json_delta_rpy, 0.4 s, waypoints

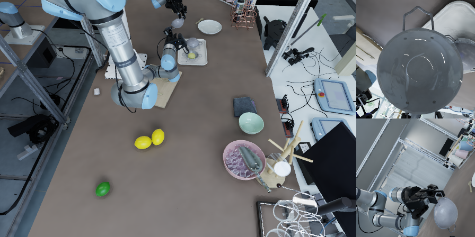R 316 81 236, 2 100 0, 51 -1 -86, 52. L 367 299 212, 35 -81 -47, 77 54 -36, 36. Camera 413 -1129 1003, -3 57 -82, 100 6 1

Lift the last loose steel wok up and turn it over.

{"right": {"position": {"x": 0.0, "y": 0.1, "z": 0.0}, "grip": 0.60}, "left": {"position": {"x": 48.5, "y": -126.6, "z": 76.5}, "rotation": {"roll": -34.3, "pitch": 19.7, "yaw": -19.4}, "grip": 0.23}}
